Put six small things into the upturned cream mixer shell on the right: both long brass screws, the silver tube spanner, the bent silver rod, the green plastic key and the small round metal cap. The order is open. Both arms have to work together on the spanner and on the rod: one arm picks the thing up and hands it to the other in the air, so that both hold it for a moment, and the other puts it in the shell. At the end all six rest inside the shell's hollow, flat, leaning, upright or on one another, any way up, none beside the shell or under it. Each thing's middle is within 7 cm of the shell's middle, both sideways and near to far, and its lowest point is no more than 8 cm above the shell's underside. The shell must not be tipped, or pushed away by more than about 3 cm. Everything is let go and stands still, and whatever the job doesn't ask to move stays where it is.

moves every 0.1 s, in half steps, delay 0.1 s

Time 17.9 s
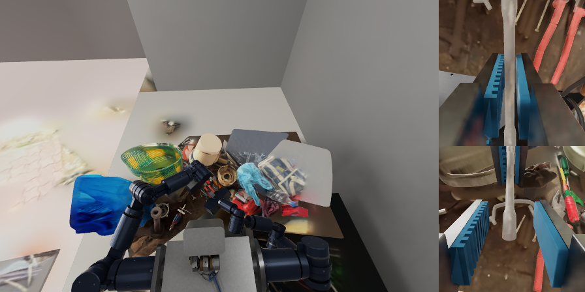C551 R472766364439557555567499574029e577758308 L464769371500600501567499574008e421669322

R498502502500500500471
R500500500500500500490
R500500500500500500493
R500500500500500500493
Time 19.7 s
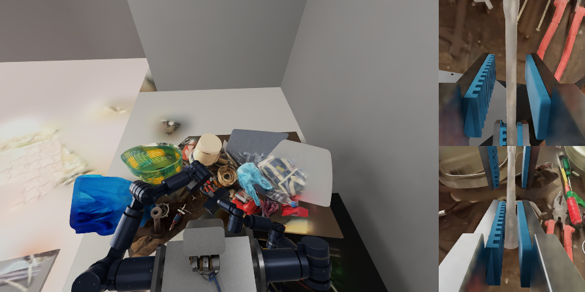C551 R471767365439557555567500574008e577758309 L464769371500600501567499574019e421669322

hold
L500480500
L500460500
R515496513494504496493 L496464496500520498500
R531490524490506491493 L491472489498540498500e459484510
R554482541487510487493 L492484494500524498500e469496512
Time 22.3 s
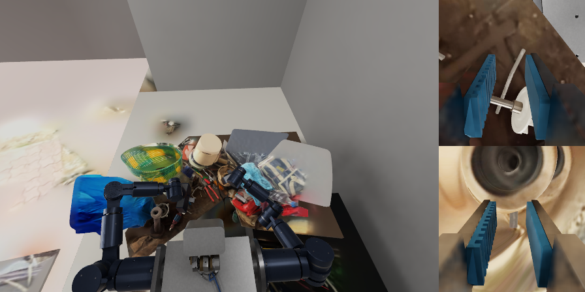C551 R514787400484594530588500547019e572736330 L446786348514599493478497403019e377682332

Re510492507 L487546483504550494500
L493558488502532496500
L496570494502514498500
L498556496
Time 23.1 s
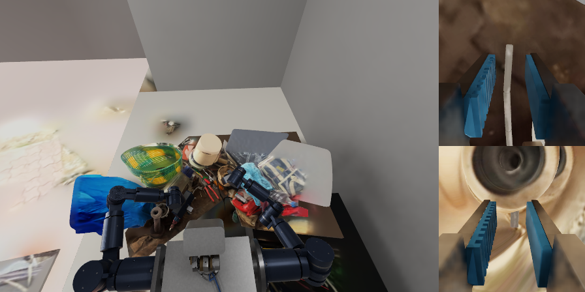C551 R514787400484594529588500547019e573735331 L444804346516598492453500412019e375694332

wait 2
L500502500
L500504500
L500504500
L500504502
L500504502498498500500
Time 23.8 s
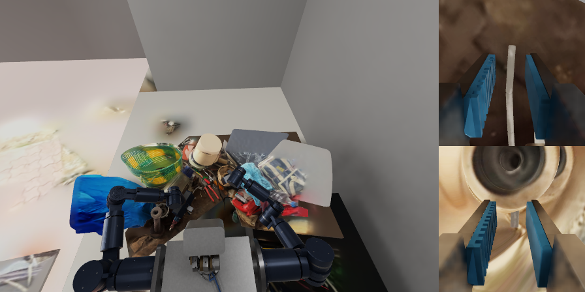C551 R514787400484594529588500547019e573735331 L444804346516598492453501412019e375694332

L500504500
L502504500
L500504500
L500506500
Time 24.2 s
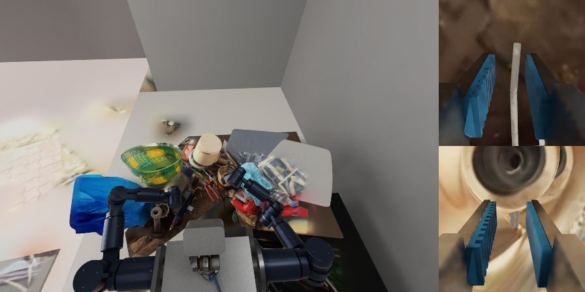C551 R514787400484594529588500547019e573735331 L444805347516598492453500411019e375695332

L500506500
L500504500
L500504500
hold
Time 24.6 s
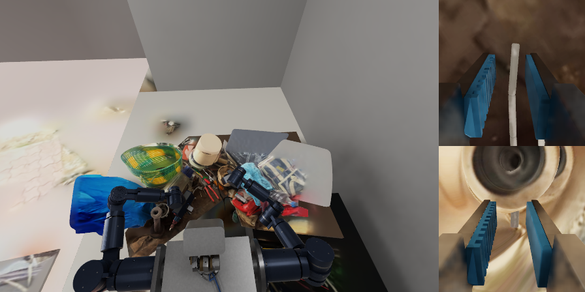C551 R514787400484594529588500547019e573735331 L444806346516598492454500411019e375695332

L500502500
L500502500
L500504500
L500504500
hold
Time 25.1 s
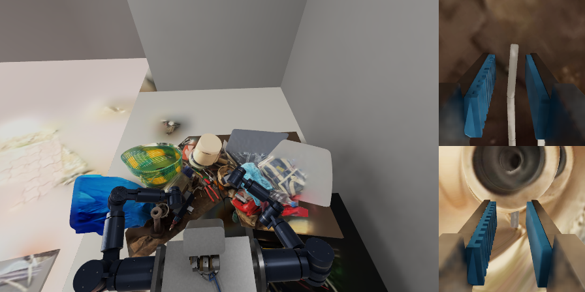C551 R514787400484594529588500547019e573735331 L444807346516598492454500411019e375696332

L500504500
L500504500
L500502500
L500504500
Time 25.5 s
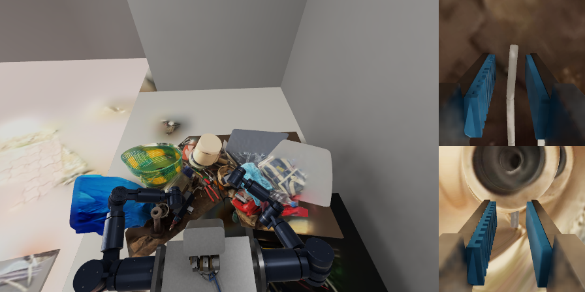C551 R514787400484594529588500547019e573735331 L444807346516598492454500411019e376696332

L500504500
L500500500
L500500500
L498498500
L498496500
L500496500
hold
L500500500500500500483
L500500500502500500483
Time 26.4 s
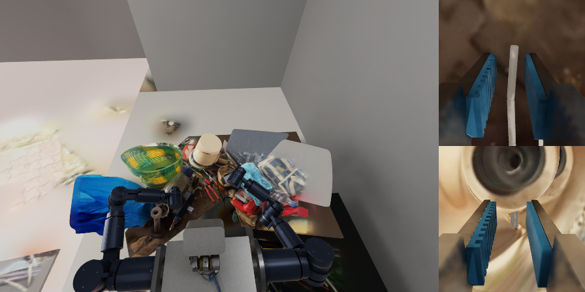C551 R514787400484594529588500547019e573735331 L444807346516598492453500412011e376696332

hold
hold
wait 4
L512492509
L521484517
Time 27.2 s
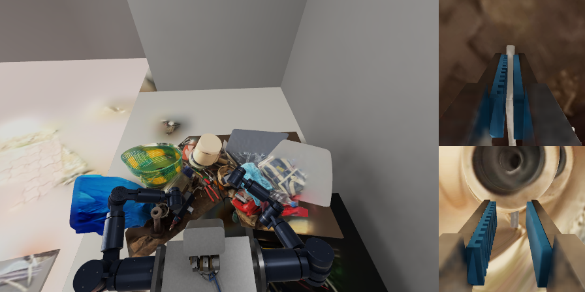C551 R514787400484594529588500547019e573735331 L445807346516598492453500412004e376696332

L533482524
L541482528
L541468526
L537456524
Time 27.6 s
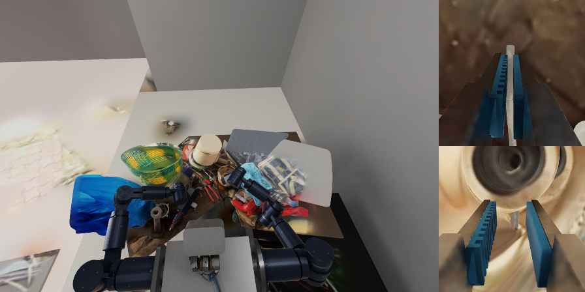C551 R514787400484594529588500547019e573735331 L453801353516599493454501411004e384694333

L533442524500494502497
L529432524500486502497
L521444521500466504497
L513458519498448506497
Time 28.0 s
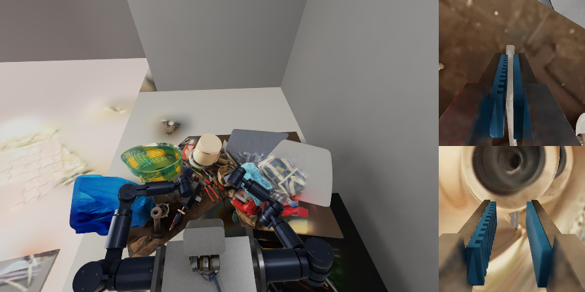C551 R514787400484594529588500547019e573735331 L458790357515599494463500407004e389689333

L509466519498438508497
L507470518499430510497
Re508494504 L507474516499428510497
Re510494507 L505476516497426510497
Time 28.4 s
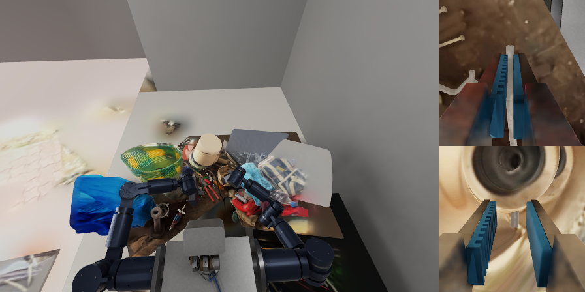C551 R513787400484594529588501547019e573735331 L461782362510599499520497402004e396680332

L505478516497422510497
L505480514497420510497
R502478496 L503480514502418508497
R502456492 L501480516504418508497
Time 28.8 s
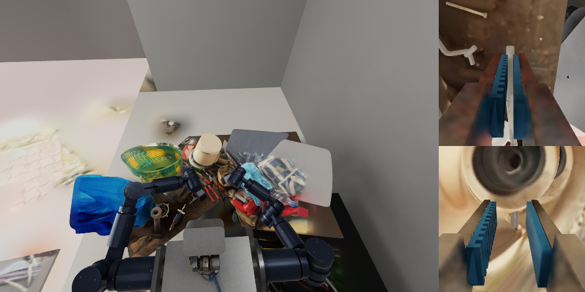C551 R513785399484594530588500548019e574733332 L461778365503600502575499434004e405675329

R501432486502500500500 L501480516504418506497
R499414478504498502500 L503480514506418506497
R473432452511490511500 L503480516510418505497e547474477
R446458431519482519500 L503482516510418505497e545478476
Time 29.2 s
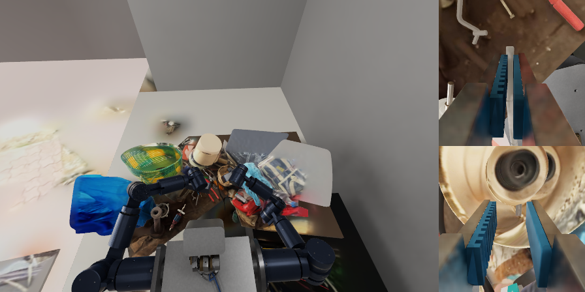C551 R511769394479592534587502550019e576734331 L462773368496600506600504493004e414671325

R430476416525478523504 L501480516510418503497
R423486408529478526500e511584437 L501482514512418503497
R423492406531478524500e506582428 L503482514514426501497
R419490404531478524500 L503484512512432501497
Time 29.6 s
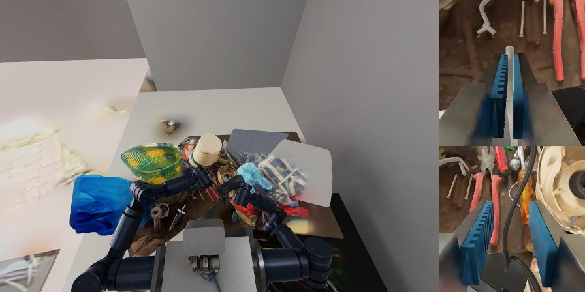C551 R497764378460579546578504562023e579746323 L462770371491599510588503548004e422668321

R425492410529480522505 L501488510508452500497
R432492416527482519505 L502494506506470500497
R451498439519488513500 L500498502504486500497
R468500460512492507500 Le488504507
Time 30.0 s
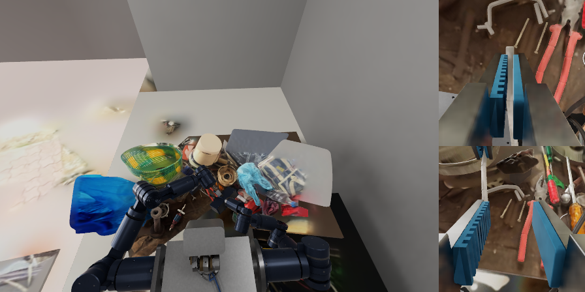C551 R482761361442561555569500572027e580757310 L462768373487598512568500574004e426668319

R485502477504496502500 Le487506509
R497504490
R496504494
R496504494
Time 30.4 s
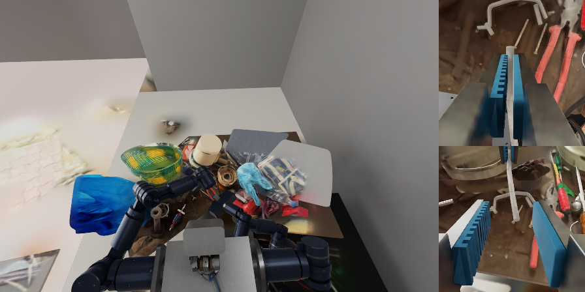C551 R480761358440557556568500574027e581759307 L462768373487598513568499574004e425668319

R496504494
R496504494
R498504496
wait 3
R492510508
R481518515
R477522519
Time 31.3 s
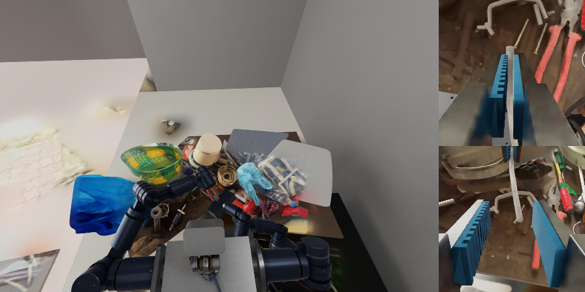C551 R478764359440557556568500574027e580759307 L462768373487598513568499574004e425668319

R475522521
R479518517
R483514513
R492508508500498502473
